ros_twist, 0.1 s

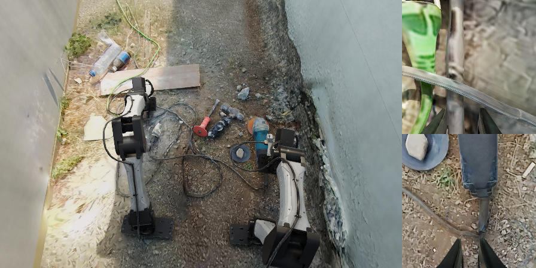R 235 -235 152, 25 0 -97, 0 -100 0, 15. L 564 315 18, 45 4 -89, 11 -99 1, 25. Camera -105 0 1001, 48 3 -88, 8 -100 1

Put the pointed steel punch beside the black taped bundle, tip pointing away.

right_twist: {linear: {x: 0.000, y: 0.000, z: 0.000}, angular: {x: 0.00, y: 0.00, z: 0.00}}
right_gripper: {position: 0.015}
left_twist: {linear: {x: 0.000, y: 0.000, z: 0.000}, angular: {x: 0.00, y: 0.00, z: 0.00}}
left_gripper: {position: 0.025}
